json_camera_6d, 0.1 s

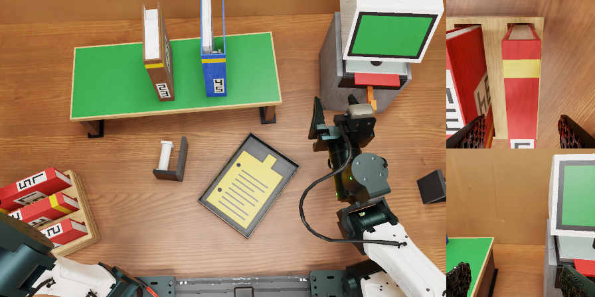R 220 -90 747, -8 -94 34, 100 -8 0, 66. L -481 89 790, 3 33 95, -41 -86 31, 52. Camera 931, -2 -33 -94
{"right": {"position": [0.220, -0.090, 0.747], "rotation": [-0.030, -0.343, -0.939, 0.997, -0.082, -0.002], "gripper": 0.066}, "left": {"position": [-0.481, 0.089, 0.790], "rotation": [-0.914, 0.392, -0.108, -0.405, -0.860, 0.309], "gripper": 0.052}}

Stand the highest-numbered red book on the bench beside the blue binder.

{"right": {"position": [0.220, -0.090, 0.747], "rotation": [-0.030, -0.343, -0.939, 0.997, -0.082, -0.002], "gripper": 0.066}, "left": {"position": [-0.481, 0.091, 0.796], "rotation": [-0.913, 0.393, -0.107, -0.406, -0.859, 0.313], "gripper": 0.051}}
